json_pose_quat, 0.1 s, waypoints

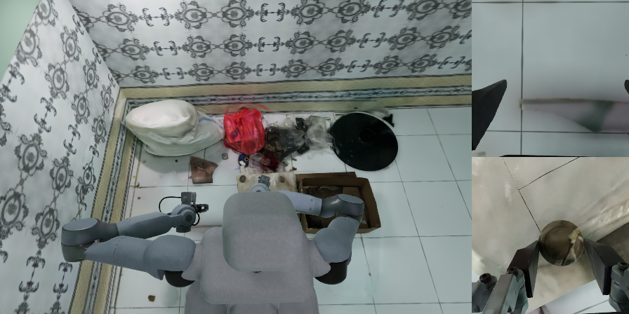R 366 -76 182, 26 -10 -96, -36 -93 0, 43. L 316 259 231, 42 0 -91, 0 -100 0, 101. Camera -93 42 1557, 45 1 -89, -2 -100 -2
{"right": {"position": [0.366, -0.076, 0.182], "rotation": [0.027, 0.973, -0.181, 0.141], "gripper": 0.043}, "left": {"position": [0.316, 0.259, 0.231], "rotation": [0.000, -0.977, -0.001, -0.215], "gripper": 0.101}}

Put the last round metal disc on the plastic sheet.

{"right": {"position": [0.370, 0.002, 0.171], "rotation": [0.029, 0.973, -0.174, 0.145], "gripper": 0.000}, "left": {"position": [0.316, 0.260, 0.231], "rotation": [0.001, -0.977, -0.001, -0.214]}}
